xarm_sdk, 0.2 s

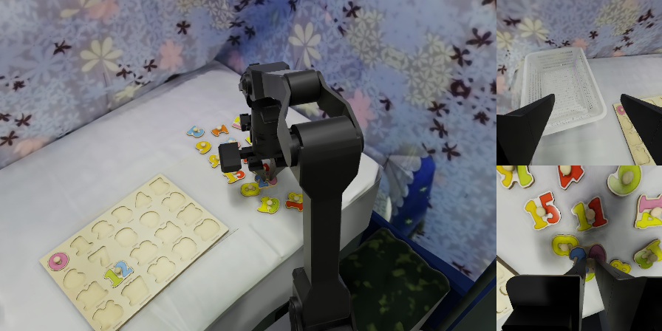R 302 -364 50, 0 0 -100, -47 -88 0, 8. L 353 231 289, 77 -1 -64, 0 -100 1, 86. Camera -126 -18 698, 55 -38 -74, -60 -80 -3
right.set_servo_cartesian([302.1, -363.7, 49.8, 179.9, 0.2, -28.0])
right.set_gripper_position(75)
left.set_servo_cartesian([353.2, 230.6, 289.1, 178.8, -50.4, 0.8])
left.set_gripper_position(850)

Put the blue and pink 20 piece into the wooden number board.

right.set_servo_cartesian([308.1, -303.0, 49.7, 179.8, 0.7, -17.6])
right.set_gripper_position(0)
left.set_servo_cartesian([353.3, 230.6, 289.3, 178.8, -50.4, 0.9])
